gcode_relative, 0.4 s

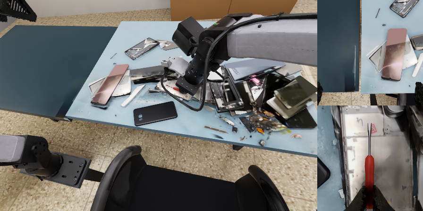R 320 47 25, 10 32 -94, 95 -32 -1, 9. L 279 438 305, 48 -2 -88, -2 -100 1, 94. Camera 1 17 452, 49 21 -85, 21 -97 -12

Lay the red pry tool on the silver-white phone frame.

T1 G91 G1 X0.0 Y-0.2 Z-1.2 A0.4 B-0.3 C0.2 S0.0
